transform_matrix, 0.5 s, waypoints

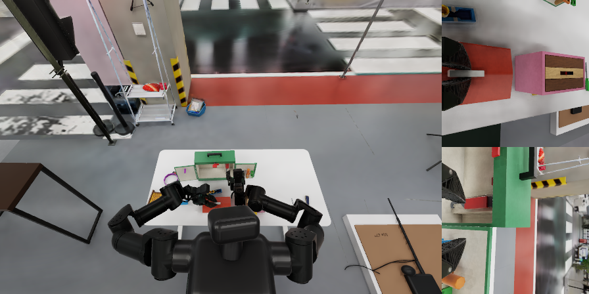R 530 -33 194, 90 7 -44, 8 -100 0, 50. L 362 85 77, 3 -67 -75, -100 -4 -1, 10. Camera -114 14 1263, 62 3 -79, 2 -100 -2
right matrix: 0.434 0.080 0.897 0.530 0.037 -0.997 0.071 -0.033 0.900 0.002 -0.436 0.194; gripper: 0.050
left matrix: 0.029 -0.999 0.034 0.362 -0.745 -0.045 -0.665 0.085 0.666 -0.006 -0.746 0.077; gripper: 0.010

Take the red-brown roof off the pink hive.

right matrix: 0.433 0.065 0.899 0.533 0.031 -0.998 0.057 -0.005 0.901 0.003 -0.434 0.175; gripper: 0.051
left matrix: 0.032 -0.999 0.030 0.360 -0.741 -0.044 -0.670 0.089 0.671 -0.001 -0.742 0.049; gripper: 0.000
